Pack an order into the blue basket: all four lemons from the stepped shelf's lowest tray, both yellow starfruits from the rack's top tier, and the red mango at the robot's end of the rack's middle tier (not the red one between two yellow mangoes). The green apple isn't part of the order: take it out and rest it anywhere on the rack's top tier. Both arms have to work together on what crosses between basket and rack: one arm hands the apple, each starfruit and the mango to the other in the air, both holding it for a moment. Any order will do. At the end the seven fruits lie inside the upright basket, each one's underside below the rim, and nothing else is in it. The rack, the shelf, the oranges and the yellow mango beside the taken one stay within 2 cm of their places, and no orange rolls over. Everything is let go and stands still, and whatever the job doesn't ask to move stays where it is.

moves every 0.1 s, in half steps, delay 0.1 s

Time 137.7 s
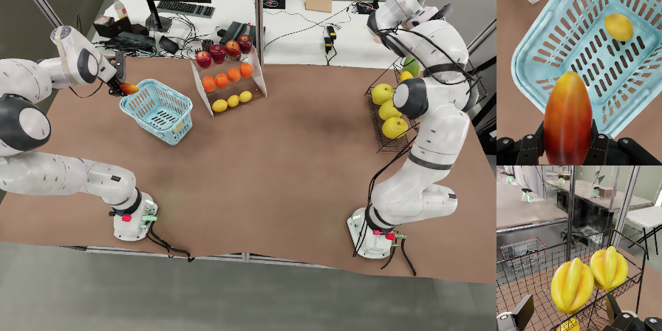C564 R701671447566546441438489422082e643639375 L362716450508597524514523404049e366611322

R496506509e490492493
R497508507
R494508508
R492510507
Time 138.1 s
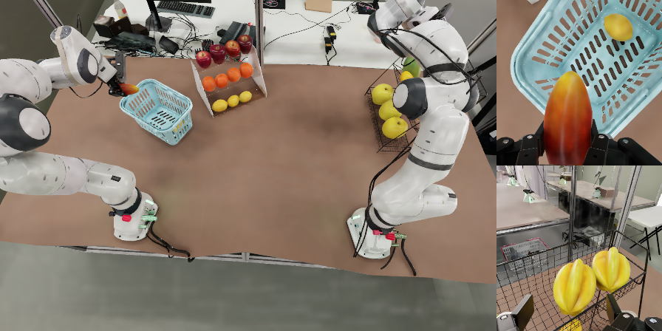C564 R702670447567546441438491422082e643639374 L362716450508597524514522404049e366611322

R491510509503496503500
R492510507503496503500
R490510508503496503500
R490510508502496505500
R490510508502496505500
R497516501498496504500 L518518515
R505524494494496504500 L535538529501500498490
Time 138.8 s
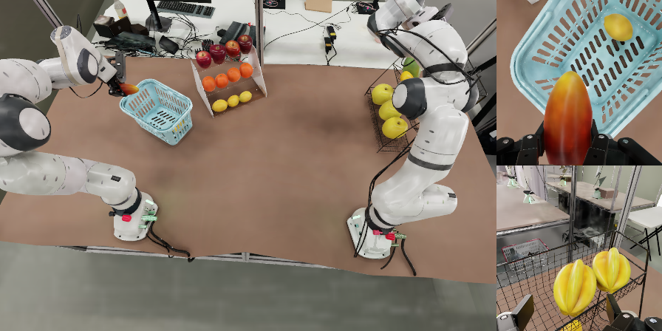C564 R702670447567545441438491422082e643639374 L362716450508597524514522404049e366611323

R506526492494496504500 L538544533
R511526490494494504500 L545558542500500500490
R514524489496494505500 L546568548500500500490
R517524486496494505500 L553572553
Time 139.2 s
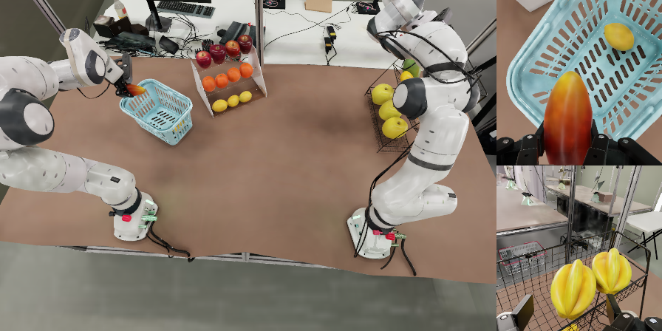C564 R703673446567542440438488422082e643638374 L369721453511597523513521403049e367611328

R518522484498496505500 L553578557500500500490
R519520482499496506500 L551580561500502500490
R518520484502496505500 L549582562501502498490
R516520485502496505500 L534590555
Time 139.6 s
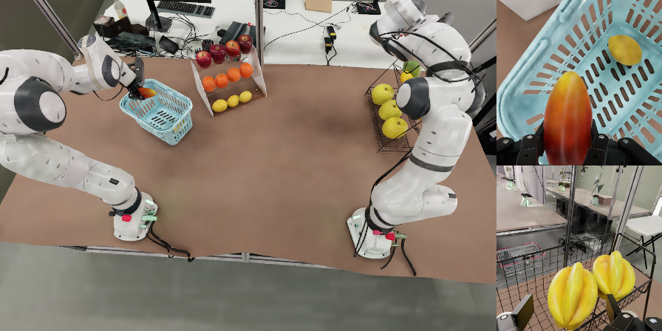C564 R707675443567541438438486423082e644636372 L378731458514597522513520403049e371611339

R512520488504496506500 L519600546
R509520489505496504500 L508604536
R509520491505496504500 L500608529
R506520492505496504500 L497608525
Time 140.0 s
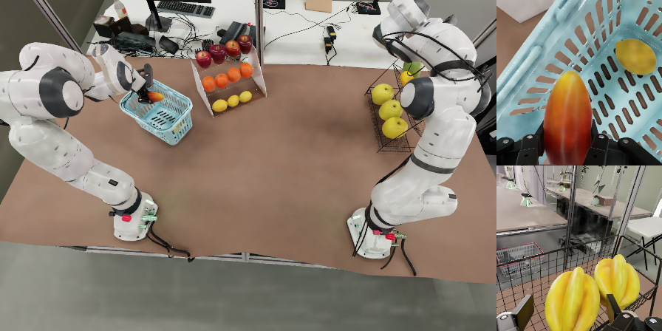C564 R710676441568541439438485423082e645634370 L382744462515596522513520403049e376613351

R505520494505496504500 L497608521
R502518496505496504500 L494582519
R499518497505498504500 L492576518
R498520499505498504500 L489566519
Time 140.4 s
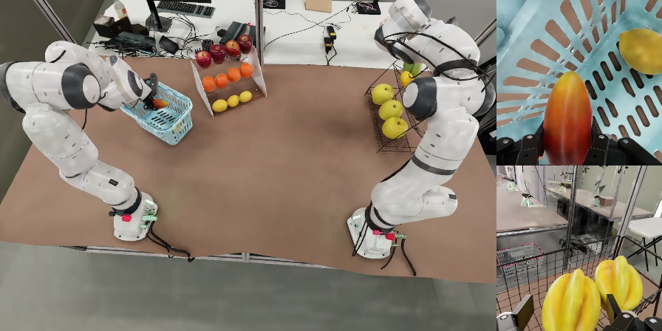C564 R711677439568540439439485422082e646633368 L383757462515597521513519403049e381617361

R497520501505498504500 L488562517
R498520504506498507500 L489560515
R498520504506498507500 L490554513
R498518504506498507500 L490542513
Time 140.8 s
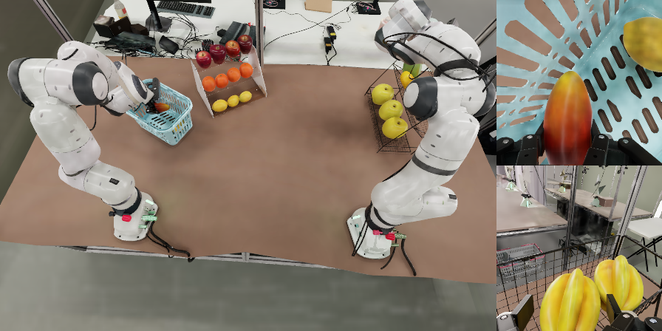C564 R712678438568540439439485422082e646632368 L383765463515597521513520403049e383620368

R497518503505498504500 L491536511
R497518503505496504500 L491532511
R497520503505496504500 L491532511
R497520503505496504500 L490532508
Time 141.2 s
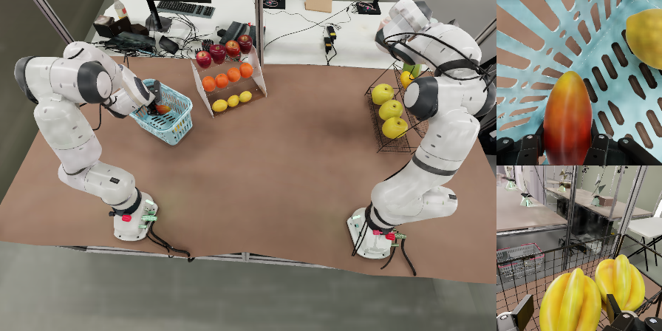C564 R712678438568540439439485422082e646632368 L383768463515597521512520403049e384622371

R497518503506498505500 L490534508
R497518503506498505500 L490532508
R497516503506498505500 L491526509
R496516505504498506500 L491520509
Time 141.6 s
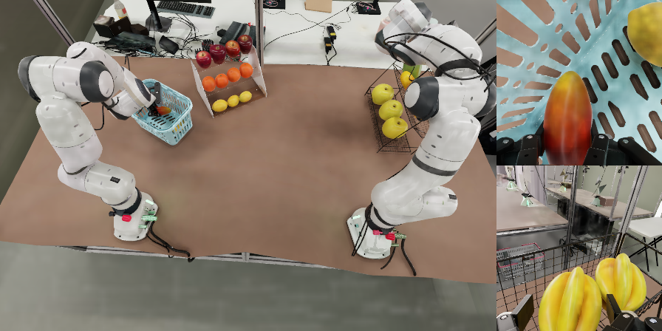C564 R712679438568540439439485422082e646632367 L383770463515597521512520403049e384623373

R496514505504498506500 L491516509
R495514506504498506500 L492514507
R495514506504498506500 L490512507
R495514506504498506500 L491512505
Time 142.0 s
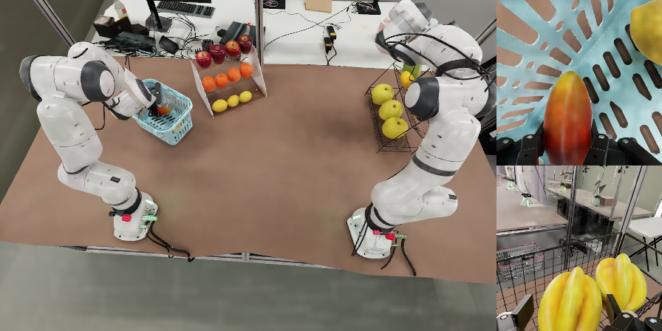C564 R713679437568540439439486422082e646632367 L382771464514597522512520403049e384623374

R495514506504498506500 L494510504
R495514506504498506500 L494510504
R496512505505498504500 L496508505
R497508503 L494508504
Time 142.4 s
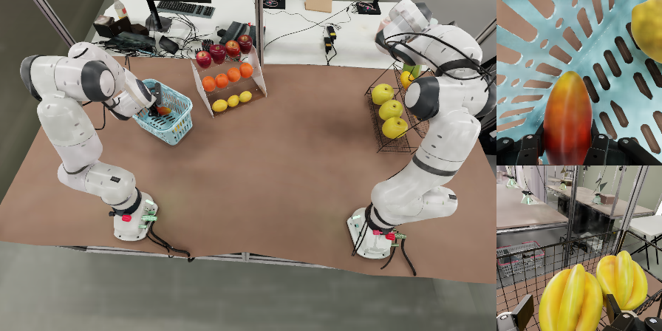C564 R712680438568542440439485422082e646632367 L382772464514597522513520403049e384624374

L494508504
L494510504
L495510502
L497510503
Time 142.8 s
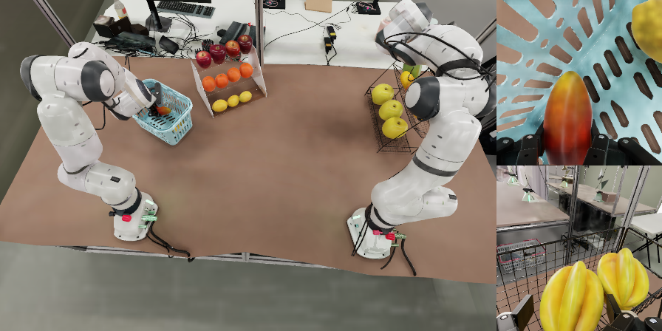C564 R712681438568543440440485421082e646631367 L382772464514597522513520403049e384624374

L497508503
L494508504
L494508504
L494508504
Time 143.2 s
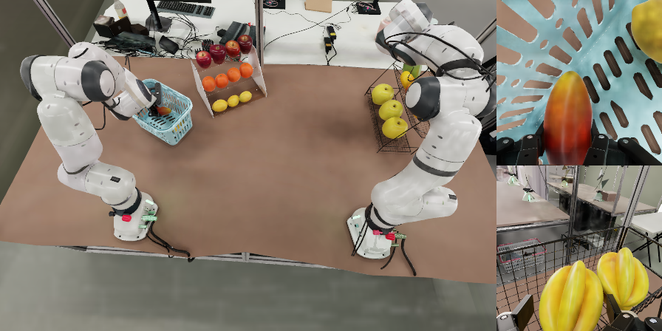C564 R712681438568543441440486421082e646631366 L382772464514597522513520403049e384624374

L494508504
L495508502
L497508503
L497506501
L499504502
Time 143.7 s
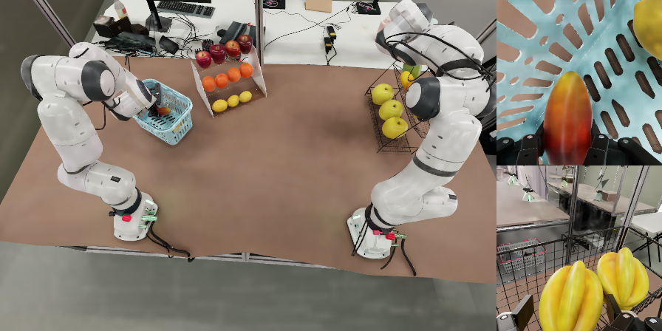C564 R712681438568543441440486421082e646631366 L382772464514597522513521403049e384624375

hold
hold
R500500500500500500460 L499502502500500500516
R500500500500500500460 L499502502500500500516
R500500500500500500460 L499502502500500500516
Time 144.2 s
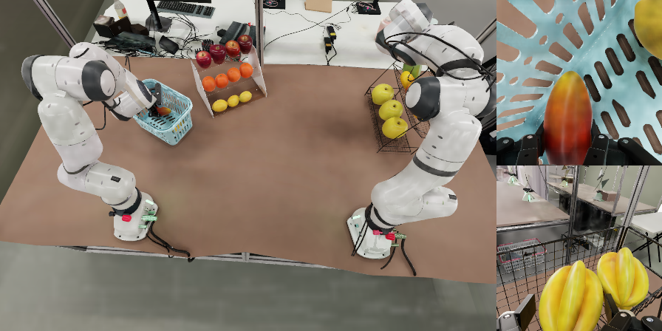C564 R712681438568543440440486421074e646631366 L382772464513597522513521403052e384624375

R500500500500500500460 L500502500500500500510
R500498500500500500460
R500498500500500500460
R500498500500500500460
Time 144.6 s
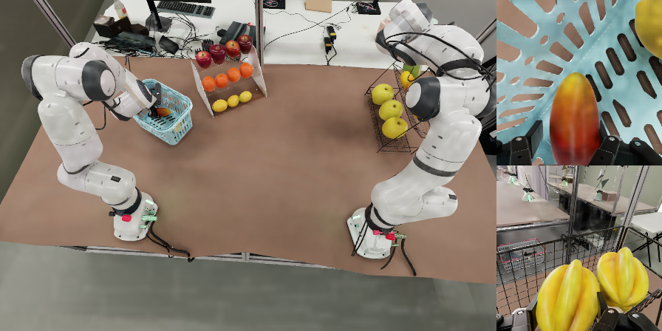C564 R712681438568543440440486421062e646631366 L382773464513597522513521403066e384624375

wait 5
R496488505 L498470499
R490478508 L498438499
R489478510 L499434497
R485470513 L504412491
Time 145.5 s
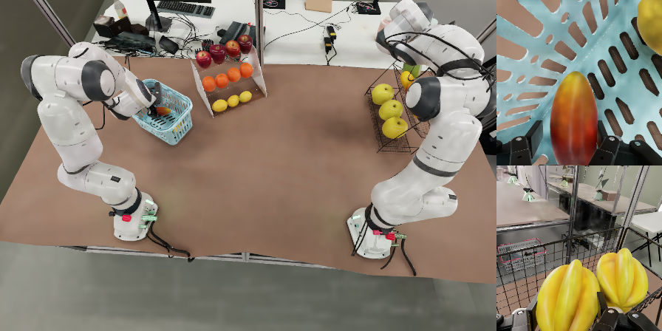C564 R712680438568544441440486421062e646631366 L381770466513596523512522403066e383623374

R483466514 L507402484
R480460515 L509394476495498498500
R475454517 L508388468495498498500
R474450519494502499490 L508390464495496498500
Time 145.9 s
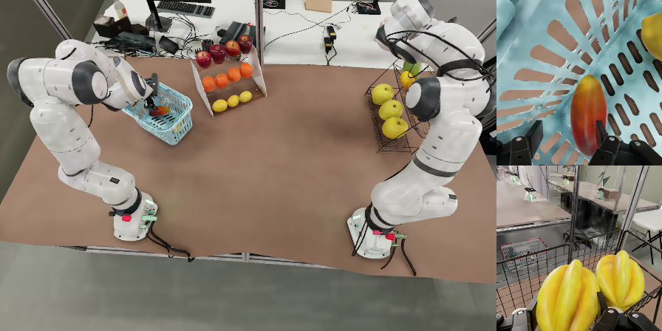C564 R710677440568545442440488421062e645631366 L381758469512596525511523403066e382619366

R475450522494502499490 L507400461495496498500
R479456521492502499490 L507416461495496498500
R477450527492502499490 L504410462493496497500
R473440531490502498490 L503400464493496497500
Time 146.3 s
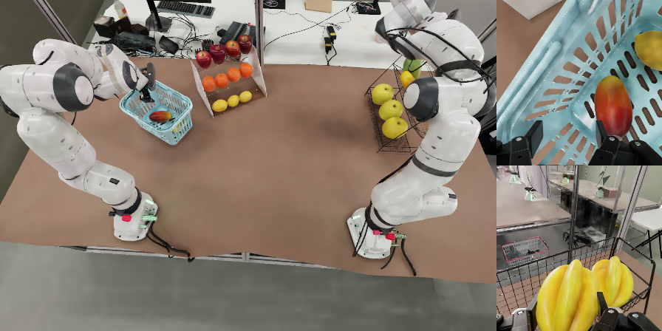C564 R707671441567546442441488421062e644631367 L381744469513596525511524403066e378615356

R478450529491500496490 L502420466494496499500
R485466524493502497490 L500446471494496499500
R493482516493502497490 L497474472494496499500
R499488513491502496490 L495494473493496501500
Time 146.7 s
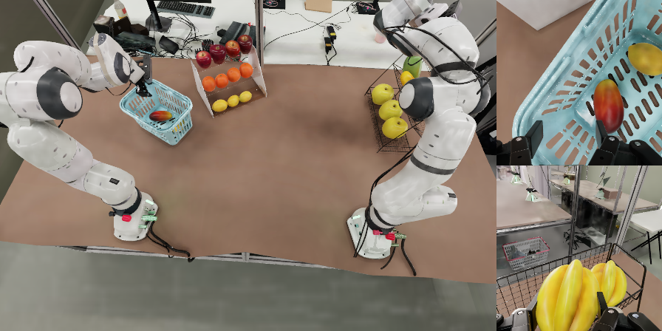C564 R704665443568547443441488420062e643633369 L382733468515596525511524403066e375612348

R500488509491502496490 L494500475493496501500
R499488508491502496490 L496500476493496501500
R499486506491502496490 L496500476493496501500
R499486506493502497490 L496500476493496501500
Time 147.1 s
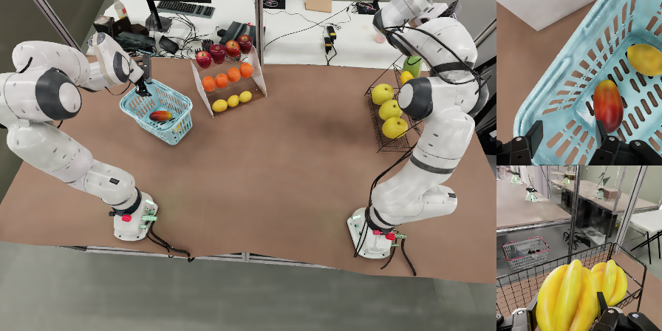C564 R704666444567546443441487420062e643634370 L382732467515596525511524403066e375612348

R499486506493502497490 L496500476493496501500
R499486506493502497490 L496500476493496501500
R499488506493502497490 L496498480495496502500
R499488506491502496490 L499496484
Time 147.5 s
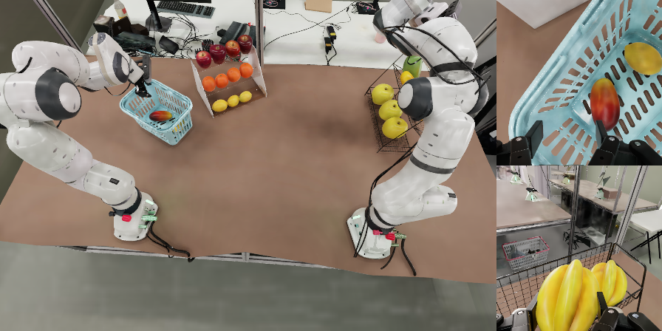C564 R704665444567547443441487420062e643634370 L381733466514596523511521403065e375612347

R499490506491502496490 L502494490
R499490506491502496490 L504496491
R499488506494502495490 L503496493
R499488506494502495490 L503498493
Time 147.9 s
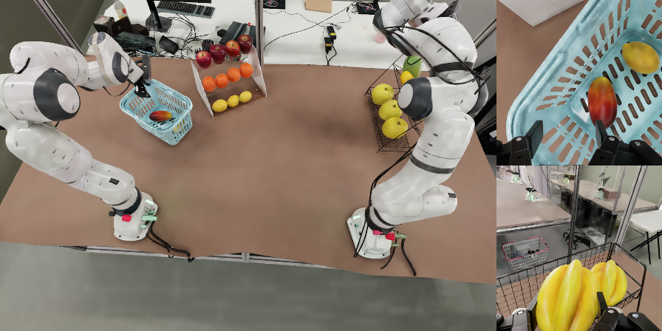C564 R704666444567546442441487420062e643634370 L381733465513597522512521403066e374612347

R499486506494502495490 L502498495
R499486506494502495490 L502498495
R499486506494502495490 L502498495
R500488504494502495490 L502498495
R500488504494502495490 L502498495
R499490506493502497490 L502496495
R499488508495500498490 L502496496
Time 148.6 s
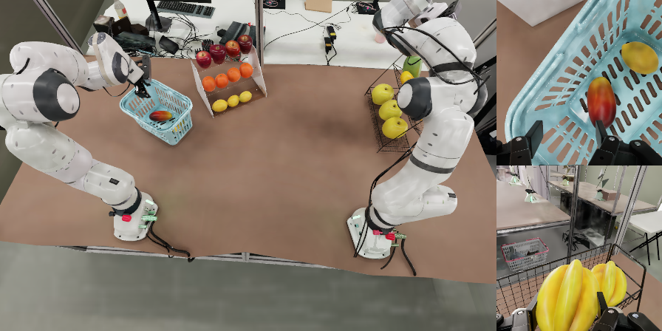C564 R704665444567545442440487421062e643635370 L381733465513597522512521403066e374612346

R497488507
R498488505
R498488505
R498488505
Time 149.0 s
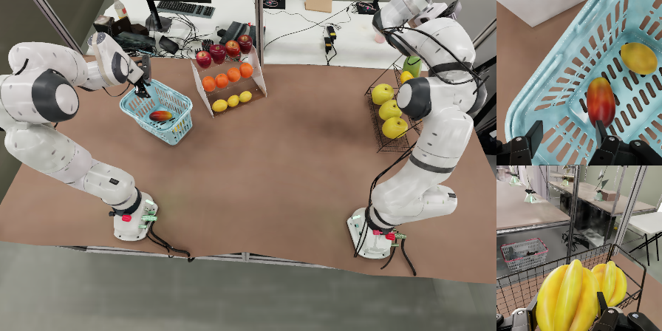C564 R704665444567545442440486421062e643635371 L382732464513597522512521403066e374612346

R498488505
R470480504497492503490 L520488494499504493500
R440474501499486508490 L540474485497510488500
R430474499500484509490 L546468486498510486500
R416474492500480513490 L559460487499514482500
R411482484501476518490 L567458489498516479500
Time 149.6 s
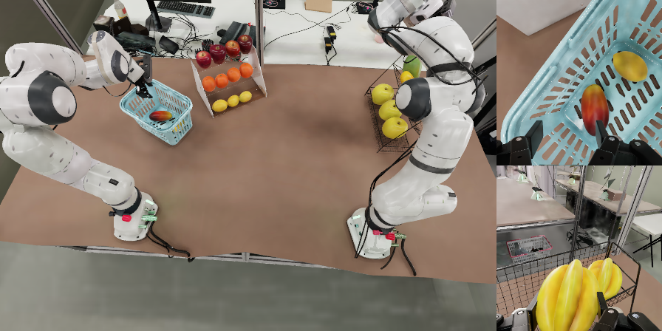C564 R696663446570548447447485417062e640633368 L387729462518596520511518402066e373611343

R405488477502474521490 L576456488499520478500
R431494477501480516490 L557466495499516482500
R430500479503476517490 L564466500499516482500
R429508483504472520490 L572466502498518479500
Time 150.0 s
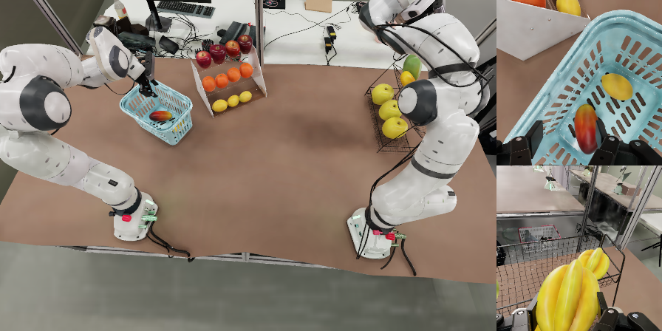C564 R684660445571553453456482412062e638628363 L395724459526595516506515401066e372611340

R422514484503470521490 L581464502499518478500
R412514480504470524490 L589464503500520476500
R406514479504468524490 L591464504500520476500
R409516478504468524490 L590466506499520478500
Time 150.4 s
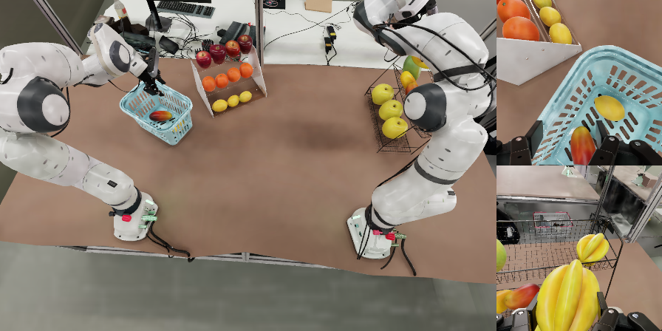C564 R672661445571561464470480407062e636623355 L406720456537592512500513401066e372611339

R409518478504468524490 L593466507499518478500
R409520478506468525490 L597468509500518476500
R417522480504470524490 L591472513499518478500
R414522481504470524490 L593476514499518478500
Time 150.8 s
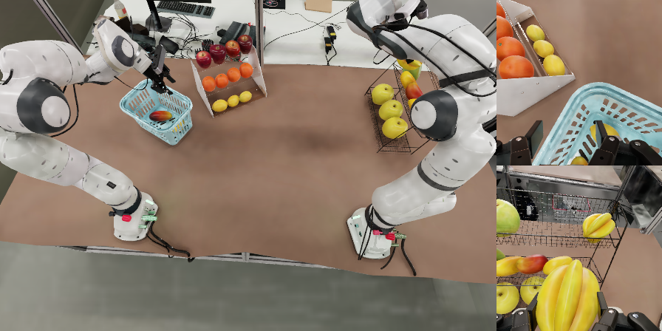C564 R657663444567570476487480403062e635619347 L419715454547588507494511401066e373611339

R412524480506470525490 L595478517499518478500
R418524482504472524490 L592482520501518478500
R416526482504470524490 L596484522501518478500
R414526481506470525490 L597484522499518478500
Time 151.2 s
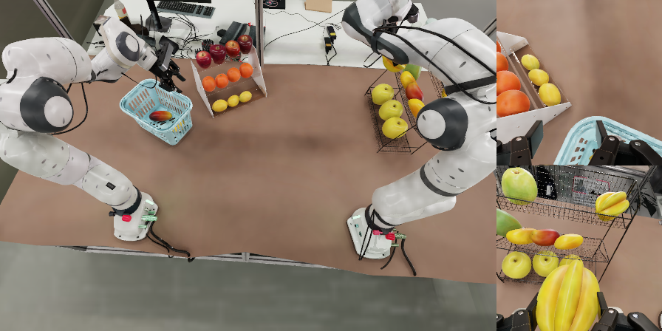C564 R644665443561578487503481402062e634616339 L432710452556583501487510401065e375611341

R419526481506472525490 L594486525501516478500
R415526479506472525490 L596484526501516478500
R413528478506470525490 L599484523499516478500
R417528480504472524490 L595486523499516478500
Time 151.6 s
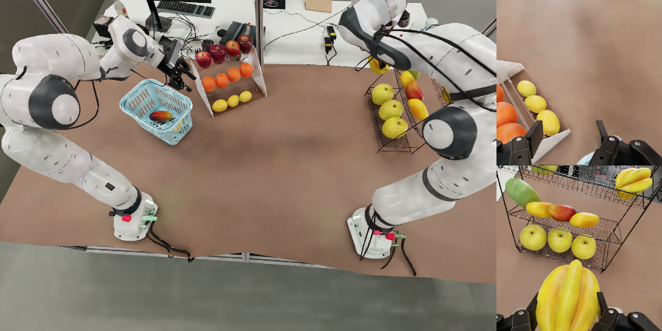C564 R631667443553585498520486403062e634614333 L445706451564577495481510402065e378612345

R415528479504472524490 L598486525501516478500
R412528480506470525490 L600486526502516477500
R417528480506472525490 L597486524502516477500
R415528479506472525490 L599486523500516476500
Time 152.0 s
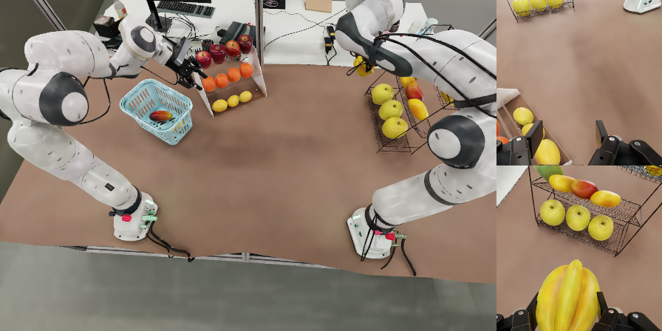C564 R617670442542590507535491407062e634613327 L458703449570570488474510404065e381613349

R413528478505472527490 L601486524500516476500
R417528480504474524490 L598486527502514477500
R415528479504474524490 L600486526502514477500
R412530480505472527490 L603486525500514476500
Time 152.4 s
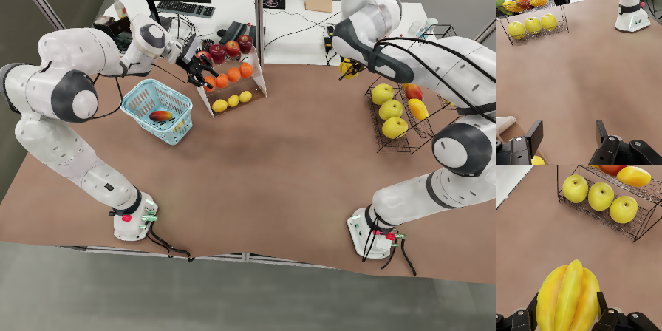C564 R604673441529594515549498413062e634612322 L471699448576563482468511406065e385614353

R416528482505474527490 L599486523500514476500
R417528480505474527490 L599486523500514476500
R415528479505474527490 L601486524501514474500
R417528480506474525490 L598486525501512474500
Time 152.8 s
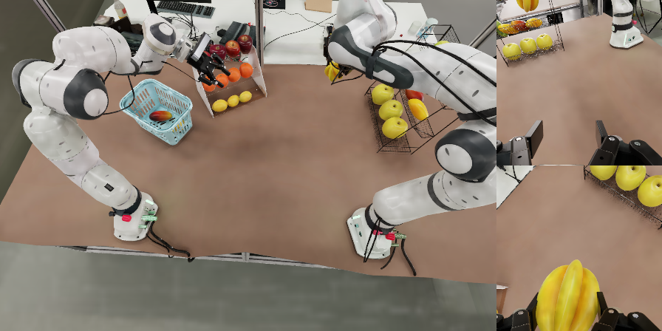C564 R590676441515597520561507421062e635611319 L484695447580555475462512408065e390617358

R414528481506474525490 L601486524501514474500
R412528480505474527490 L605486521501514474500
R419528481504476526490 L600486521501512474500
R418528482505476527490 L602486522501512474500
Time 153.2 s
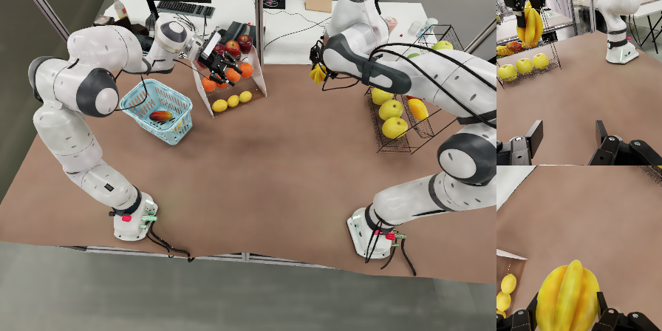C564 R576680439500597524570517431062e635611318 L497691445582547468457515411065e394620363

R417526484505476527490 L602484522501512474500
R420526483505476527490 L597484522501512474500
R415528483505476527490 L600482521500512471500
R419528485506476525490 L596484522500512471500
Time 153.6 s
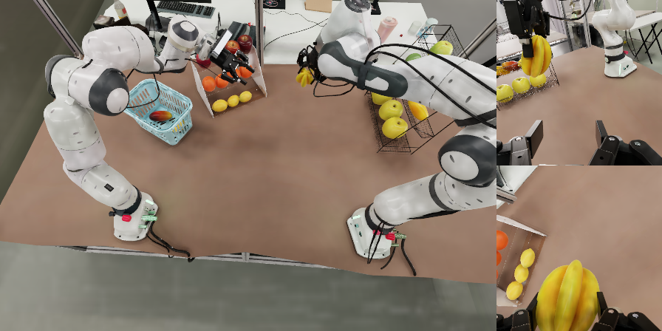C564 R560683438483595526577529443062e635611318 L511687443584538461452518414065e400624369

R426528488504480524490 L589486523499512473500
R440526492502484519490 L574492525500508476500
R452522496501488516490 L564500525500504480500
R460520497502490514490 L553506524501502483500
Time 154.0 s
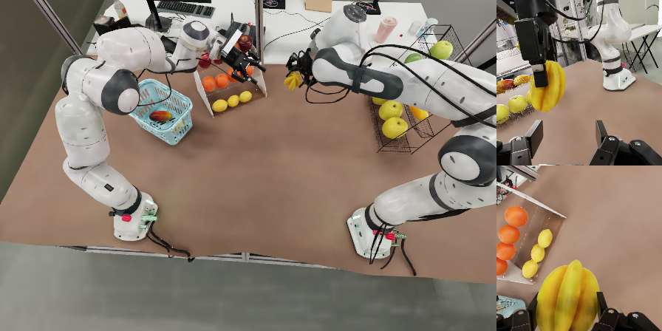C564 R550685436472592526579538452062e634611318 L521685441584531455448521417065e404628373

R464518497500492513490 L546508521502500486500
R470516498501494512490 L539506520501498487500
R475516497499494511490 L534506522501498487500
R477514496500496509490 L533506524501496489500
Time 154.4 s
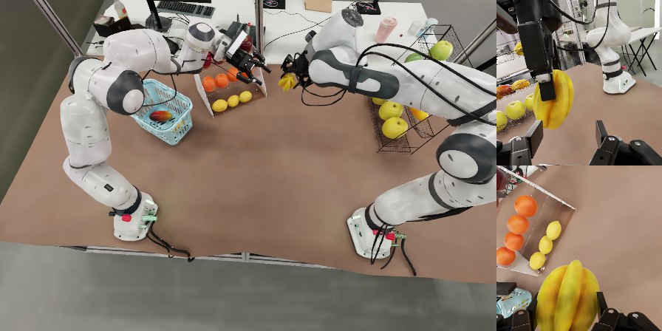C564 R546687436467591526580541456062e633612320 L525685440583530453447522418065e406630375

R479514497500496509490 L532508526501496489500
R479514497500496509490 L533510524501494489500
R481514498500498509490 L532510526501494489500
R487512499499500508490 L529510528501494489500
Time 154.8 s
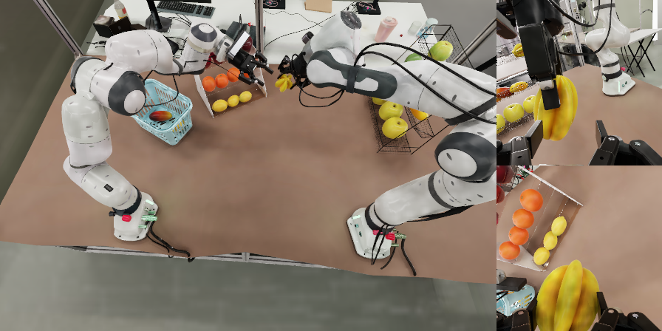C564 R543687436464590525580544459062e633612321 L527685438583529452446522419065e406631375

R495512498499500506490 L525508531502494490500
R496510498 L522508534502492490500
R498508499 L520508533502492490500
R499508497 L520508533502492490500
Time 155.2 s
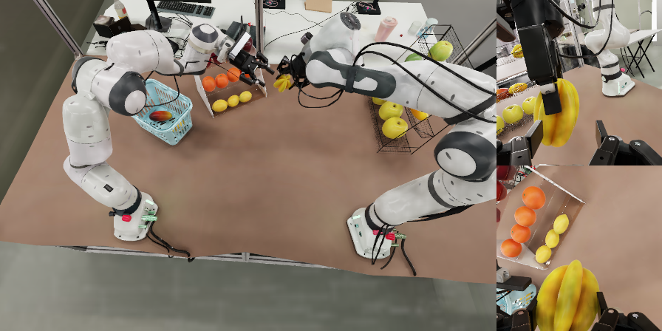C564 R542688436463589525580544460062e633612321 L528685438583529452446522419065e407631375

R499508497 L520510533502492490500
R499508497498504505490 L520510533502492490500
R499508497498504505490 L520510533502492490500
R499508497 L520510533502492490500
R499510497 L520510533502492490500
R497510497 L515510529501494492500
R499508497 L511506520501498494500
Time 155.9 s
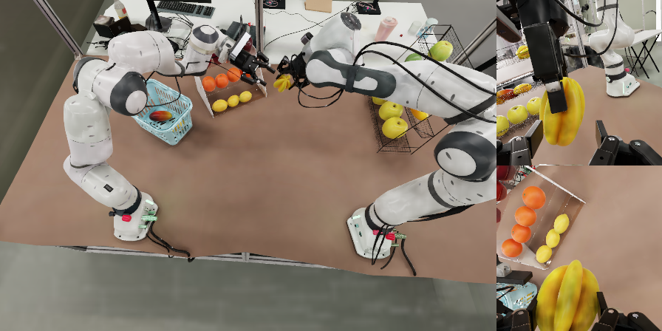C564 R541688436462589525580545459062e633612321 L529686440585527454448524418065e407632376

R499506497 L505500513
R498506499 L500496509
R498506499 L499494506
R498506499 L498494504
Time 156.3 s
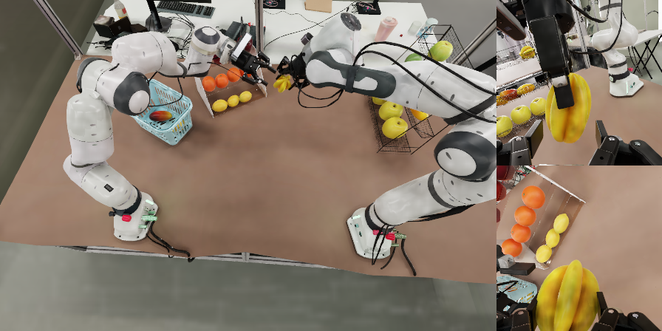C564 R541688436462589525579545459062e633612321 L530687442585526455449525418065e408633377

R499506497 L498494504
R499506497 L497494503
R501506498 L497496503
L497496503
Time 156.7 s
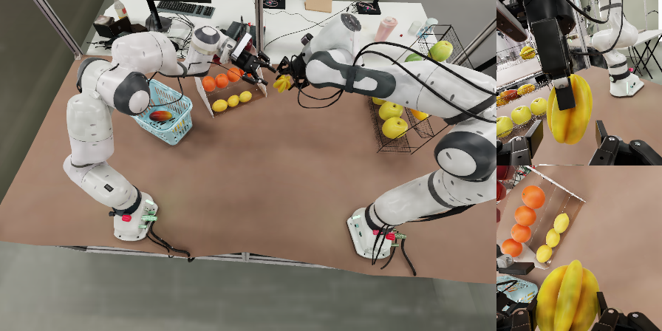C564 R541688436462589525579545459062e633612321 L530686442585526455449525418065e408633377

L497496503
L497496503
L497496501
hold
hold
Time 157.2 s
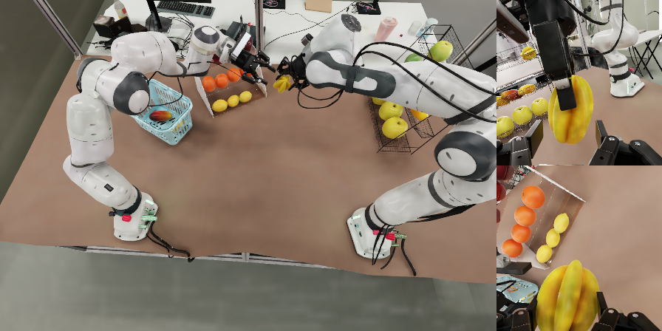C564 R541689436461589525579546458062e633612321 L530686442586526455449525418065e408633378

hold
hold
hold
hold
L523506493505500498525
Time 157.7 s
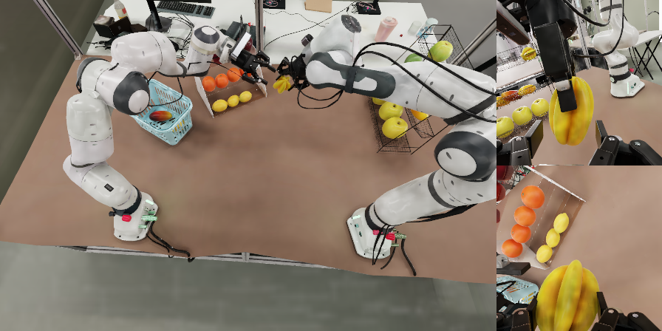C564 R541689436461589525578546458062e633612321 L530686442586526455449525418065e408634378

L546512486511502494525
L562518480511502496522
L565522479508500497512
L558522483507498499500
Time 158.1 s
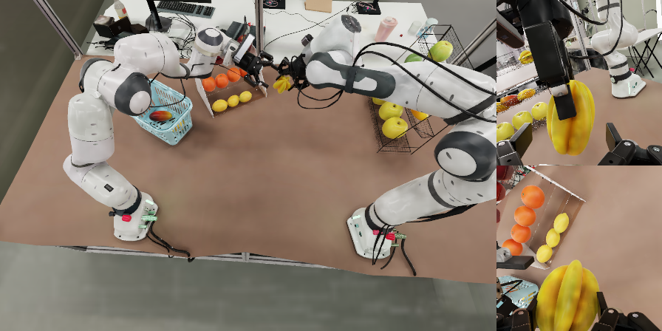C564 R541689436461589525578546458062e633612321 L535687440585525454448529419088e409634378

L541516492
L532512497
L527510499
L526508496
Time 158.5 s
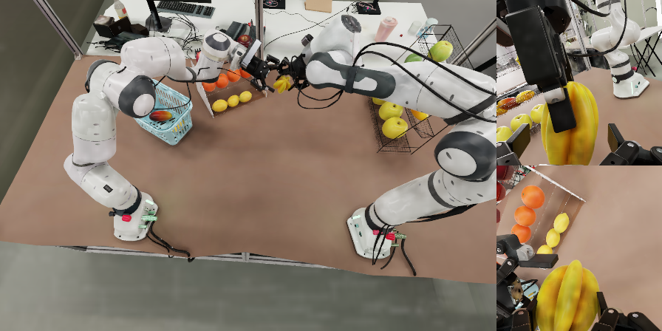C564 R541689436461589525578546458062e633612321 L541689437586525454448531420090e412636378

L524510496
L524510496
L524510496
L524510496
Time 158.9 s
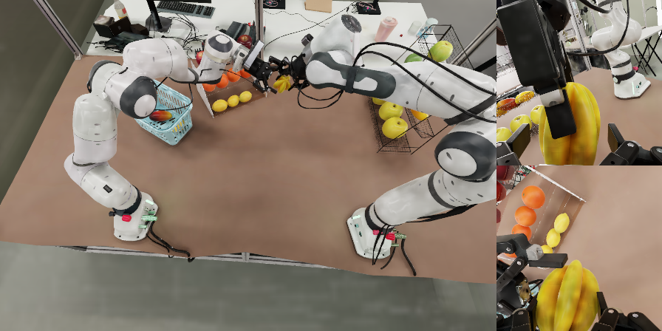C564 R541689436461589525578546458062e633612321 L544690436586525454449531420090e413637378

L523510497
L518508499
L514506502
L509506504
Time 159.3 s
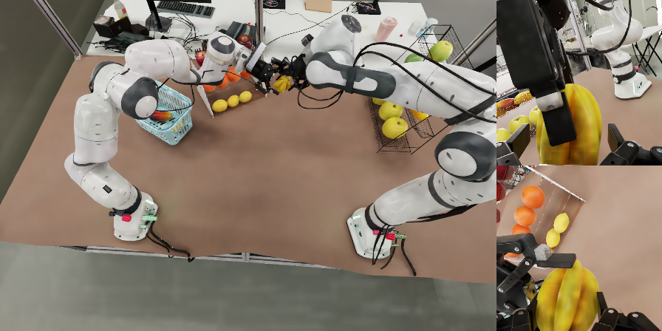C564 R541689436461589525578546458062e633612321 L546690435586525454449531420090e414637378

L509504504
L507504503
L507504503
L507506503
L507506503
L507506503
L508504501
